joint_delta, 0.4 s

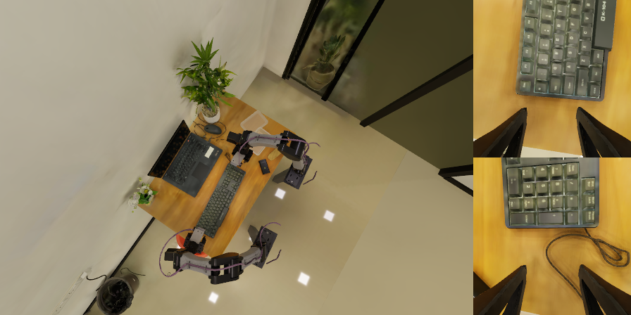R joints 7 111 71 -49 -23 -82, 331 -143 53, -5 38 -92, 100 -1 -5, 55. L joints 28 122 86 -66 22 113, 334 354 53, 0 -42 -91, -99 -11 5, 53. Camera 259 74 1307, 8 -17 -98, -89 -46 1

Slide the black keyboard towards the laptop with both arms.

R519492475540494521499 L517476461539499510501
